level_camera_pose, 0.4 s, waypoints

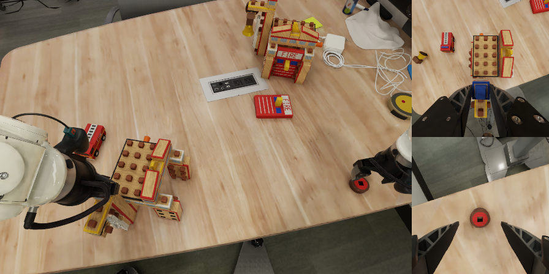R 464 678 273, 0 100 0, -100 0 8, 80. L -217 490 176, 4 96 26, 98 0 -18, 31. Camera 744, 0 86 51, 100 0 0
R616669318500600500400500508080 L446622294504596526598500482031

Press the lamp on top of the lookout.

L446622294505597526598500482049
